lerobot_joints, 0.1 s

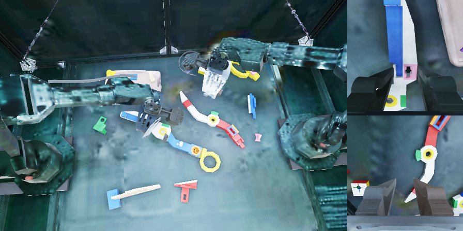R joints -30 8 12 0 71 -2, 185 -141 123, 0 -1 -100, -88 47 0, 31. L joints 19 20 14 1 57 40, 129 93 34, 1 3 -100, 92 -40 -1, 36. Camera -168 27 795, 37 -3 -93, -9 -100 -1
{"right_j1.pos": -30.3, "right_j2.pos": 7.5, "right_j3.pos": 11.8, "right_j4.pos": 0.0, "right_j5.pos": 70.7, "right_j6.pos": -1.5, "right_grip.pos": 57, "left_j1.pos": 18.6, "left_j2.pos": 20.2, "left_j3.pos": 14.2, "left_j4.pos": 1.2, "left_j5.pos": 57.3, "left_j6.pos": 40.1, "left_grip.pos": 66}

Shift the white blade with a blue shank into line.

{"right_j1.pos": -30.3, "right_j2.pos": 7.5, "right_j3.pos": 11.8, "right_j4.pos": 0.0, "right_j5.pos": 70.7, "right_j6.pos": -1.5, "right_grip.pos": 57, "left_j1.pos": 18.8, "left_j2.pos": 20.0, "left_j3.pos": 13.5, "left_j4.pos": 1.4, "left_j5.pos": 57.1, "left_j6.pos": 40.3, "left_grip.pos": 42}
